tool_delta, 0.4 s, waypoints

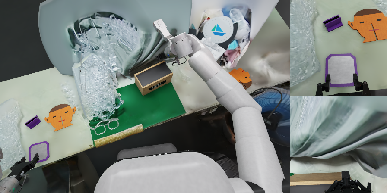R 83 712 515, -23 87 44, 88 -1 47, 0. L -522 772 5, -17 77 61, 97 0 26, 50. Camera 844, 0 93 37, 100 0 0

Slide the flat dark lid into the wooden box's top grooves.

R481493529500500500500 L500500499500500500499
